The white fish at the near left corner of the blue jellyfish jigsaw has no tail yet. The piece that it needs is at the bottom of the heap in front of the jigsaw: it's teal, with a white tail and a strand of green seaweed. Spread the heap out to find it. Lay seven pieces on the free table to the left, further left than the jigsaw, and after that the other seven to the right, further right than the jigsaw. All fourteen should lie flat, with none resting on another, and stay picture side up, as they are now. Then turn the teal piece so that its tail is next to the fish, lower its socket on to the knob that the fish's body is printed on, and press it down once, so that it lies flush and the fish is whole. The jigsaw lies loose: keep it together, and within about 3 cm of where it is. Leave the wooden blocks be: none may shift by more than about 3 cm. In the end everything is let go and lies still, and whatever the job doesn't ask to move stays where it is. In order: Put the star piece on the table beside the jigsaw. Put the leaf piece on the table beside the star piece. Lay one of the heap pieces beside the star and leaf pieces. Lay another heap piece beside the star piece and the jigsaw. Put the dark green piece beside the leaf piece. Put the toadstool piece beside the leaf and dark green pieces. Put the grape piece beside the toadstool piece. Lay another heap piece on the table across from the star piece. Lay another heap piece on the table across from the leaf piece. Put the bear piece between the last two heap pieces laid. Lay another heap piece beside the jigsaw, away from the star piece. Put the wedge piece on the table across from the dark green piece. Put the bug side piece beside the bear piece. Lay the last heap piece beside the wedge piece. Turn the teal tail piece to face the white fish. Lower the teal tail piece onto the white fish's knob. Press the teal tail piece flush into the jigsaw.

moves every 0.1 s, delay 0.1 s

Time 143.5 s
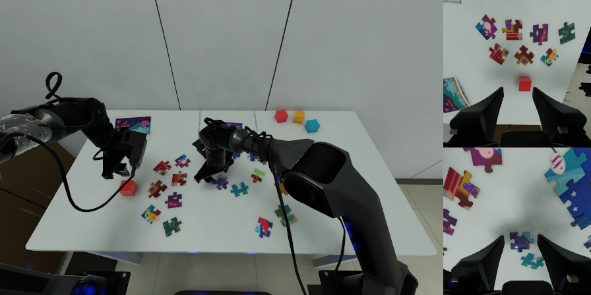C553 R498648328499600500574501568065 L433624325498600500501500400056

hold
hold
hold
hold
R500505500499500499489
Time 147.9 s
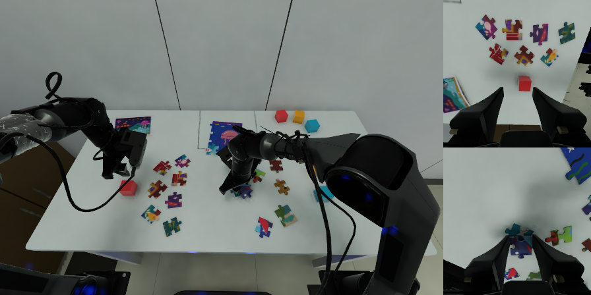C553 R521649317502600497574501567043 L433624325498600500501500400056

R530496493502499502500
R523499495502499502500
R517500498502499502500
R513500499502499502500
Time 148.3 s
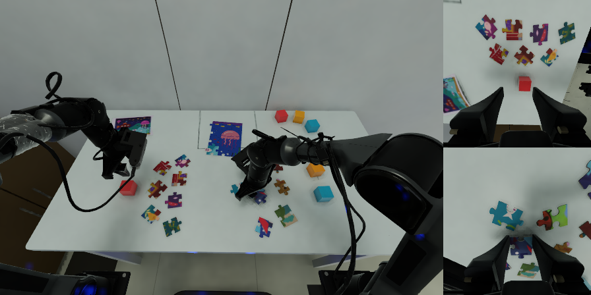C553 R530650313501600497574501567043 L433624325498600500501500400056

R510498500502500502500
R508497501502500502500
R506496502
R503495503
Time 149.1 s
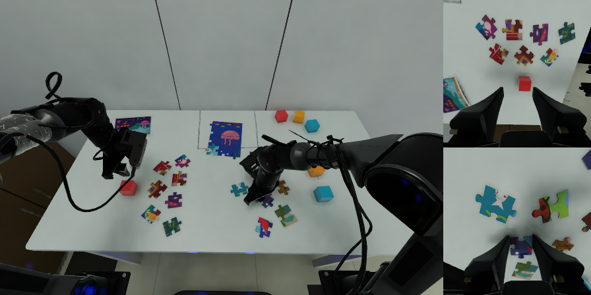C553 R536652311501600498574501568043 L433624325498600500501500400056

R499500503
R499500503
R499500503
R499500503
R499500503
R499500503
R499500503
R499500503
R500493503501500501514 L508500499500495500524
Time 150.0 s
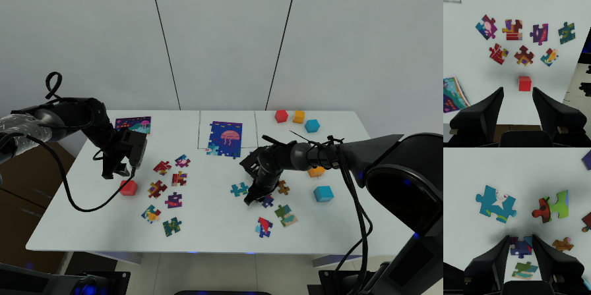C553 R536652311500600498574501568043 L433624325498600500501500400056

R501485503501500501509 L516500499500491500525
R511475503 L526501498500485500513
R521466502 L532502498500483500500
R524466501 L530502498500484500500
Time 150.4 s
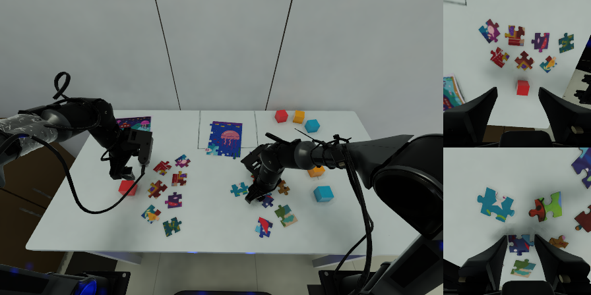C553 R538648313499600500574501568052 L440624325498600499514499401080

R529469499 L530504499500484500500
R533472498 L532505499500483500500
R532475498 L531506499500484500500
R534475498498500501500 L533506501501483500500
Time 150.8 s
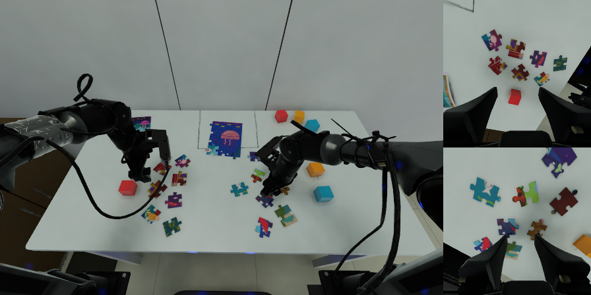C553 R549640313500600500573500568052 L449625323498600497531498405080

R535475498 L535506501501483500500
R533477498 L533506502501484500500
R533477498 L534507502501484500500
R534476498 L536508501501483501500
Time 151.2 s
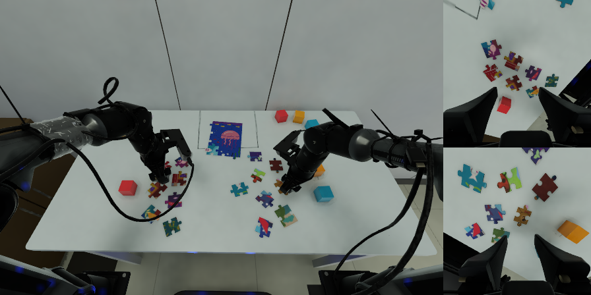C553 R561634313500600499574501568052 L460627322498600497548498412080

R532477497 L534507501501484501500
R532476497 L536508501501483500500
R534476498 L537509502501483500500
R531476499499500501500 L535508502501484500500
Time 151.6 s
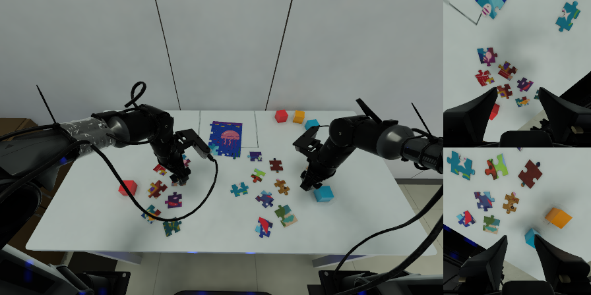C553 R573628312500600497574502567052 L471629321497600496563499422080

R518481501 L537509501501483500500
R506486501 L540510500501481500500
R500490501 L533509500501484500500
R498491502 L534510500501483500500
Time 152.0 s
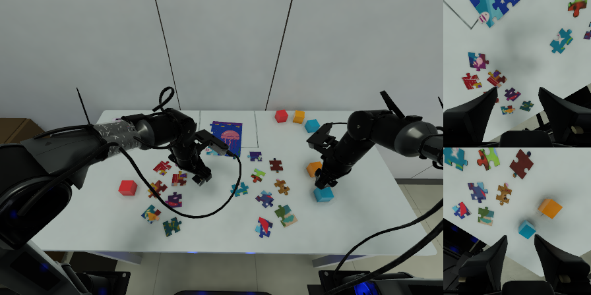C553 R578626312501600496574502568052 L483632320498600496577499436080

R498491502 L537511500501482500500
R498491502 L531509501502485500500
R498493502 L533510500501484500500
R498496501 L536511500501481500500
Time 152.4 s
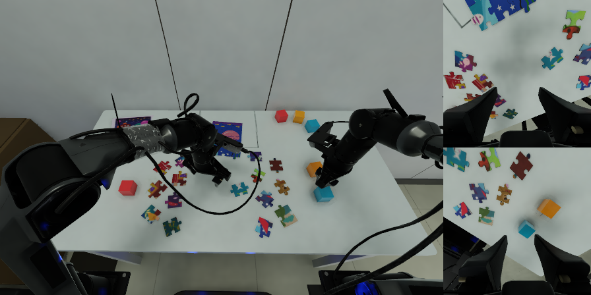C553 R578624312500600497574502568052 L493635320498600496587500450080

R499498501 L527509500501485500500
L527510498500484500500
L530512498500482501500
L534514498500478501500
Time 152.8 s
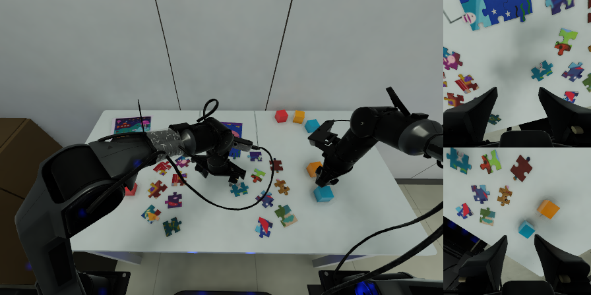C553 R578624312499600497574502568052 L503638319500600497595499468080

L532514497500477501500
L521510497500484501500
L517509498500484501500
L516509499500485501500
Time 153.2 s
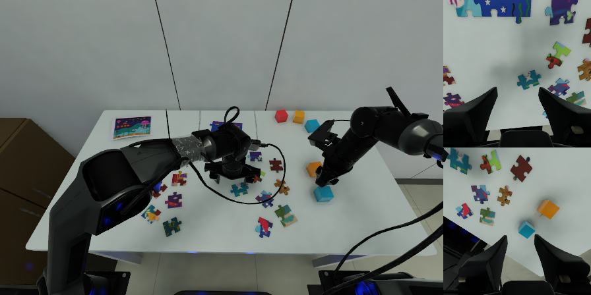C553 R578624312499600497574502568052 L512642318500600496599500489080

L515509499500485501500
L513509498500486501500
L510508498500487501500
L508507499501487501500
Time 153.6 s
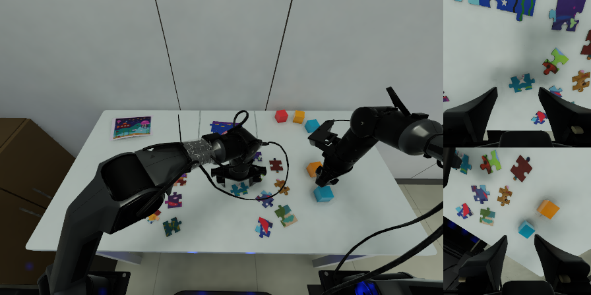C553 R578624312499600497574502568052 L516644318500600496600500505080

L507507499501489501500
L506507499501487501500
L506508499500485500500
L505508500500485500500
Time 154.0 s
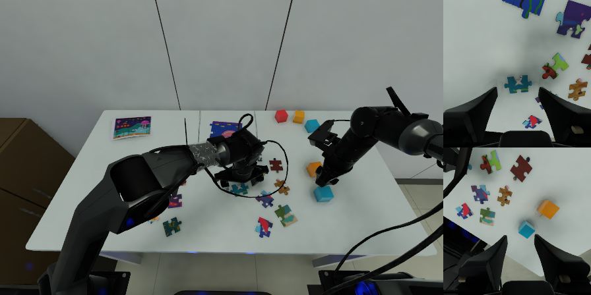C553 R578624312499600497574502568052 L518646317500600496598501520080

L503506500500490500500
L503504500501495500500
L502502500
L502501500
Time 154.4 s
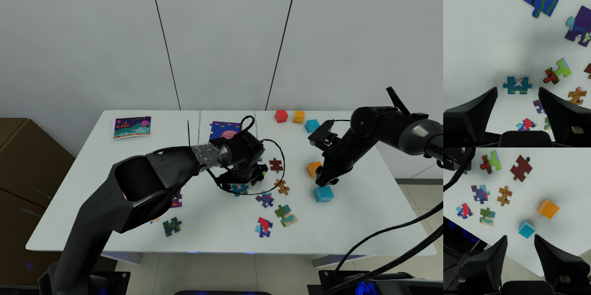C553 R578624312499600497574502568052 L518648317500600496596501529080

L502501499
L502502499
L502502500
hold
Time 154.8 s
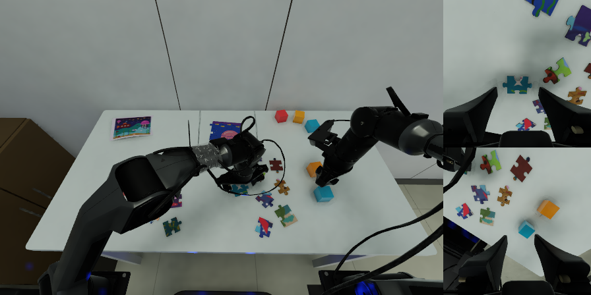C553 R578624312499600497574502568052 L518648317500600496596501529080

hold
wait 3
L500503500
L499507500500501500500
L499509500
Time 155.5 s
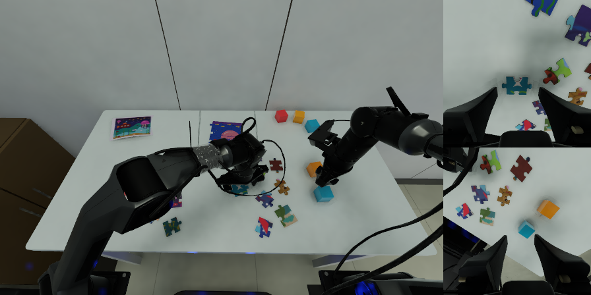C553 R578624312499600497574502568052 L519648317500600497596500529080

L497511499
L496512498499502501500
L496512499
L496510499
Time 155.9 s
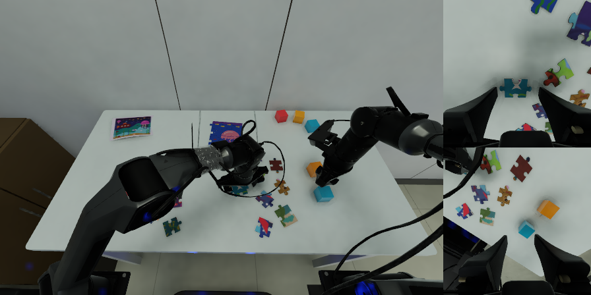C553 R578624312499600497574502568052 L519651317501600497596500528080

L496507499
L496505499
L496503499
L496503499
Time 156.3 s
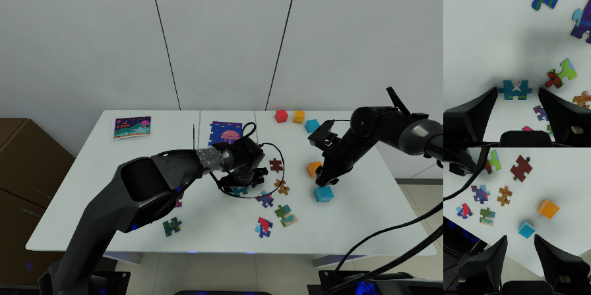C553 R578624312499600497574502568052 L519652317501600497596500528080

L496503499
L496503499
L496502499
L497501500
L498501500
L498501500
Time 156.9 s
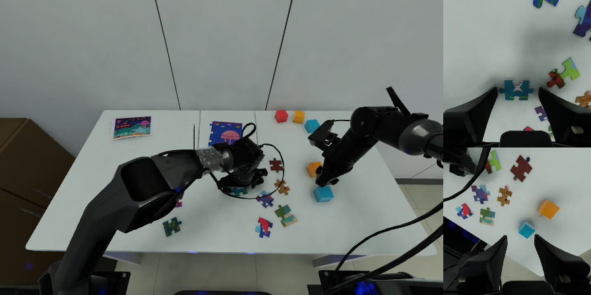C553 R578624312499600497574502568052 L519653317500600497596501527080

L498501500
hold
L499501500500500500480
L499501499500500500480
L500500500500500500489
hold
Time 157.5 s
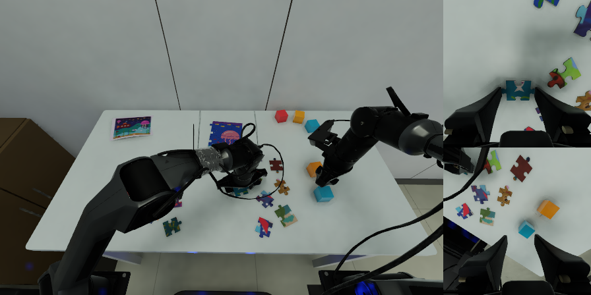C553 R578624312499600497574502568052 L518653317500600497596501527064

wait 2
L500496500500500500506
L500491500
L500491500500516500500
L501492500501531500500
L501492501501543500500
L501492501501547500500
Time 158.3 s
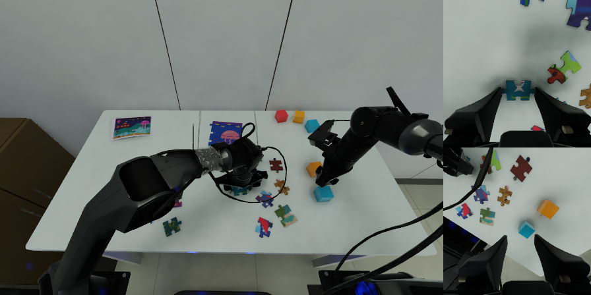C553 R578624312499600497574502568052 L518653317499600497600501501064

L502492501501548500500
L502493500501549500500
L502493500501549499500
L502493500501549499500
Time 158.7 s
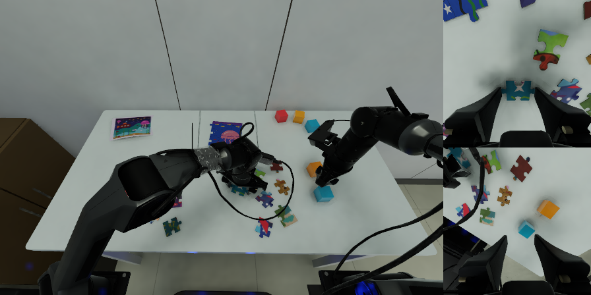C553 R578624312499600497574502568052 L518653318497600498589502454064

L502493500501548499500
L503493499501548499500
L503493499501548499500
L503493500501548498500
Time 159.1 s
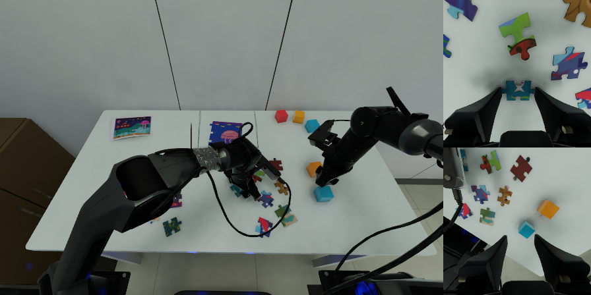C553 R578624312499600497574502568052 L518653318495600499545502411064

L503493500501548498500
L504493500501548498500
L504495501501532498500
L505498500500516498500
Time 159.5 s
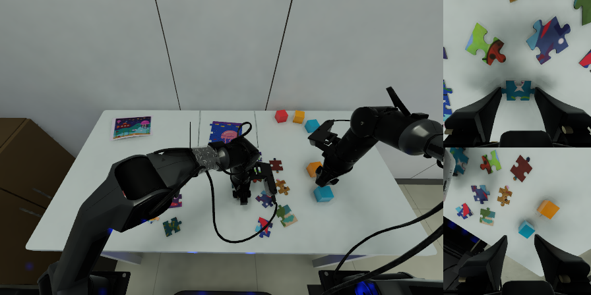C553 R578624312499600497574502568052 L518653318496600501494500400064

L505499500500504498500
L505498501
L505498500
L505498501
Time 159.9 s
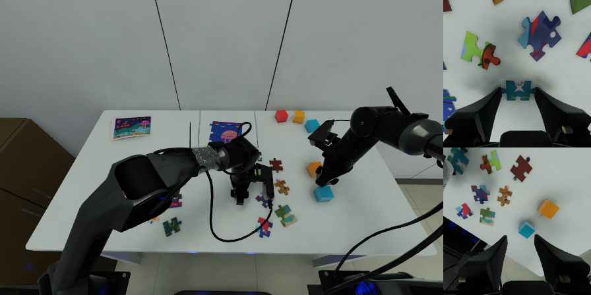C553 R578624312499600497574502568052 L519653318496600501491500400064

L505498501
L504498501
L504498501
L504498501
L502498500
L502498500
